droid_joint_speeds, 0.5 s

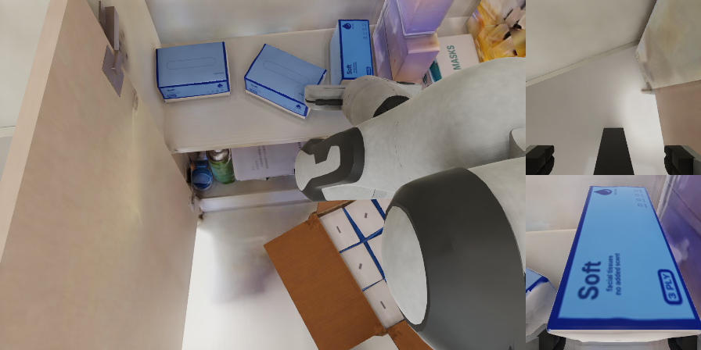R joints 22 42 -3 -127 4 205 47, 595 -198 487, 58 14 -80, 24 -97 0, 74. L joints -1 -39 1 -159 1 120 45, 324 387 748, -1 0 -100, -1 -100 0, 78. Camera 187 -116 1190, 27 7 -96, 24 -97 0

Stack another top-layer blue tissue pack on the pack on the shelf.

[-0.01, -0.25, 0.00, -0.37, -0.01, 0.12, -0.01, 0.06, 0.00, 0.00, 0.00, 0.00, 0.00, 0.00, 0.00, 0.00]
